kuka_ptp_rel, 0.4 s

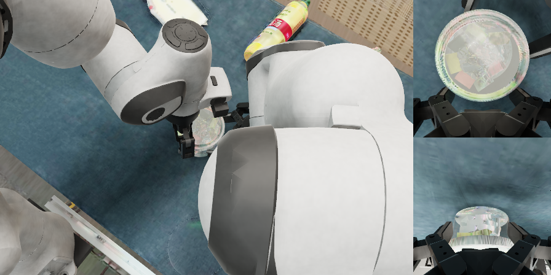R joints 26 25 4 -133 82 140 -14, 393 94 33, -15 67 -73, -97 -24 -2, 80. L joints -20 5 6 -160 4 160 -24, 347 163 42, -7 5 -100, -64 -77 0, 80. Camera 55 -116 902, 34 24 -91, 58 -82 0

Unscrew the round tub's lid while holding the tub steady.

R: PTP_REL {A1 -0.35, A2 -0.27, A3 -0.28, A4 -0.45, A5 -0.20, A6 -0.35, A7 -0.33}
R: GRIP(80.0)
L: PTP_REL {A1 -1.28, A2 -0.46, A3 0.22, A4 -0.55, A5 -2.56, A6 -0.23, A7 -13.83}
L: GRIP(80.0)
